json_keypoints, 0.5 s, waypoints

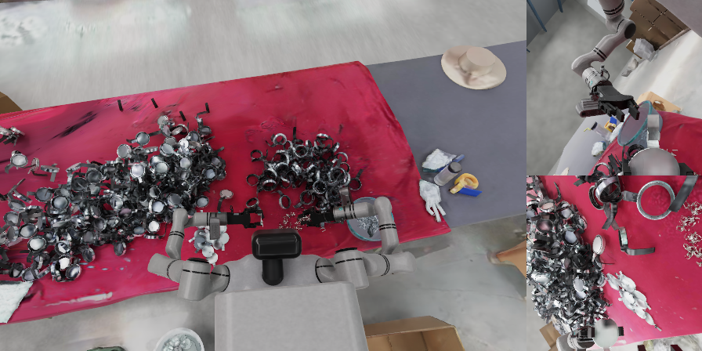R 253 -151 224, 6 90 -44, -58 -32 -75, 30. L 275 35 213, 1 -99 -12, -59 10 -80, 55. Camera -170 31 1421, 47 -2 -88, -6 -100 -1
{"right": {"points": [245.8, -258.9, 276.1, 267.7, -143.1, 242.6, 238.7, -159.3, 205.1]}, "left": {"points": [274.6, 153.6, 227.9, 253.3, 38.1, 183.1, 297.6, 30.9, 242.9]}}

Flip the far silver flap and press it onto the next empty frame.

{"right": {"points": [221.3, -150.0, 230.0, 245.3, -33.0, 257.7, 216.8, -28.2, 216.9]}, "left": {"points": [274.1, 153.1, 227.8, 256.7, 37.0, 188.9, 292.2, 31.1, 237.0]}}
